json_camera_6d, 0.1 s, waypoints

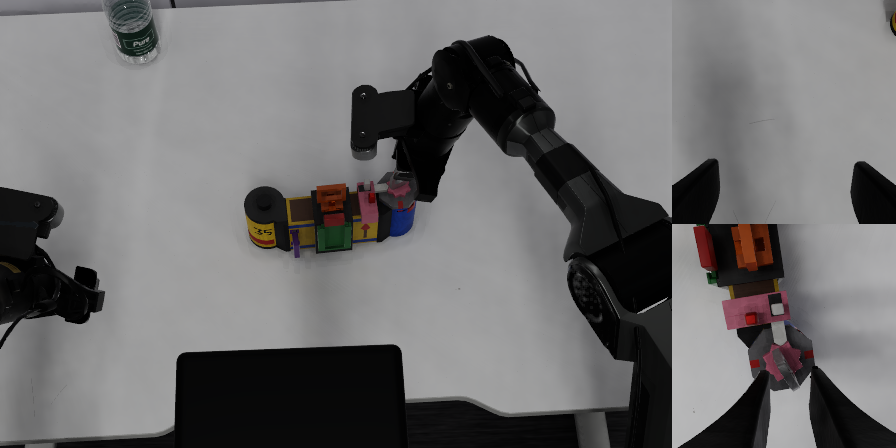R 78 -69 1152, -25 36 90, 3 -92 38, 20. L -291 60 1055, 11 -2 99, 98 19 -11, 68. Camera 1144, 0 -45 -89
{"right": {"position": [0.078, -0.069, 1.152], "rotation": [-0.967, -0.126, -0.222, 0.033, -0.925, 0.379], "gripper": 0.020}, "left": {"position": [-0.291, 0.060, 1.055], "rotation": [0.188, -0.982, -0.037, 0.976, 0.191, -0.108], "gripper": 0.068}}

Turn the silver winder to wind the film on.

{"right": {"position": [0.076, -0.069, 1.152], "rotation": [-0.935, 0.121, -0.333, -0.229, -0.924, 0.307], "gripper": 0.022}, "left": {"position": [-0.291, 0.059, 1.054], "rotation": [0.195, -0.980, -0.030, 0.975, 0.198, -0.106], "gripper": 0.068}}
